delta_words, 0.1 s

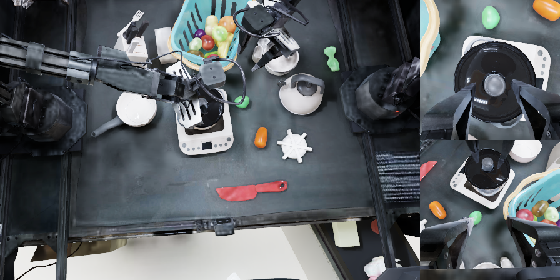R 88 660 350, -50 79 -37, -60 0 80, 48. L -29 710 258, 41 90 16, 33 2 -95, 44. Camera 828, -1 98 22, 100 1 0

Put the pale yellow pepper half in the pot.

R right 0 tipaway 0 close 1 L left 1 up 2 near 2 tipaway 0 open 2
